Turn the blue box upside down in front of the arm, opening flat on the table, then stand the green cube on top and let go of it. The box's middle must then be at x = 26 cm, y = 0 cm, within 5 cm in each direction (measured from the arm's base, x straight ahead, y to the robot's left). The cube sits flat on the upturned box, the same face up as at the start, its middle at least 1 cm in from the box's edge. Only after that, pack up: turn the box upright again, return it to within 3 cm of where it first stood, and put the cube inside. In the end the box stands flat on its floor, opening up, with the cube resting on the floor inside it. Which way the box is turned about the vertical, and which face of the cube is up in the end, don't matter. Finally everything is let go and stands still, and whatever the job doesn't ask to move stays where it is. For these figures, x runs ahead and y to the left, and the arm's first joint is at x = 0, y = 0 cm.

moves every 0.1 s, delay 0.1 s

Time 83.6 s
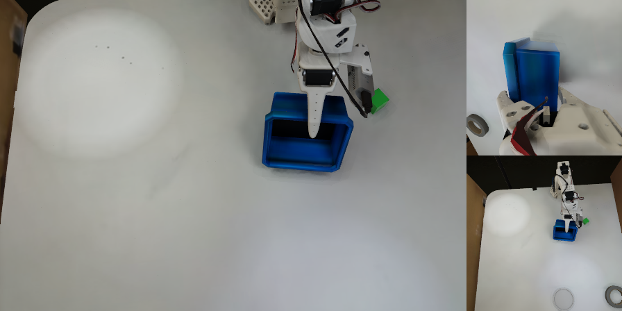C571 R524627309504592462510537592059

R501488495493500499490
R501488495493499499490
R501488494493499499490
R502488495493499499490
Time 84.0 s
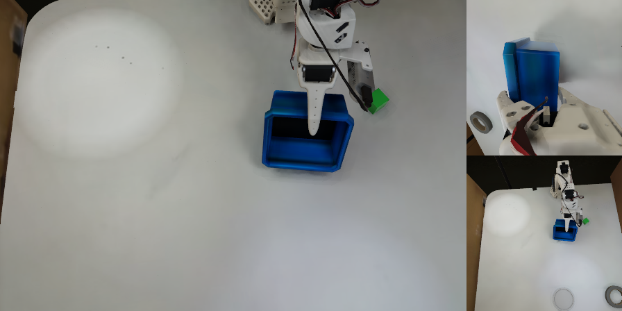C571 R524627309504593462510537592059

R501490496494500499490
R501493497496499500490
R501496498
R501498499
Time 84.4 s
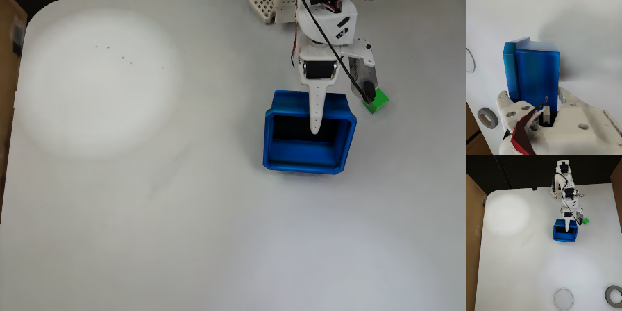C571 R524625308504591458510541591059

hold
R486500497493506500490
R470502496487512500490
R451505501484519502490
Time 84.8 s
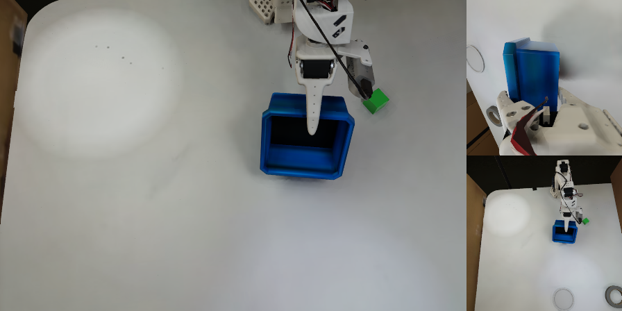C571 R521624307503587450514549586059

R440507505481523504490
R436507511479526507490
R437507517481526509490
R439510525483526510490
